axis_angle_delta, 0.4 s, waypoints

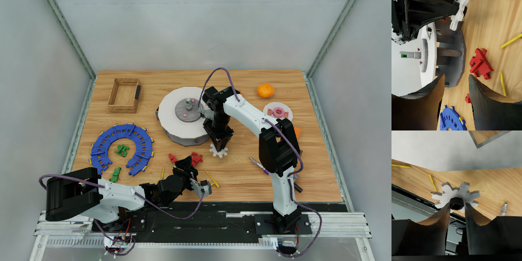R 275 -76 89, -18 15 -97, 54 -81 -22, 23. L 206 38 93, 74 -60 -30, -46 -13 -88, 38. Camera -142 -3 941, 50 2 -86, 2 -100 -2

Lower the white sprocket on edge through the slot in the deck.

right position: -0.1 0.0 0.1; rotation: 0.05 0.52 0.85 1.0; gripper: 0.0
left position: 0.2 -6.7 0.1; rotation: 0.43 -0.69 -0.58 18.3; gripper: 2.8
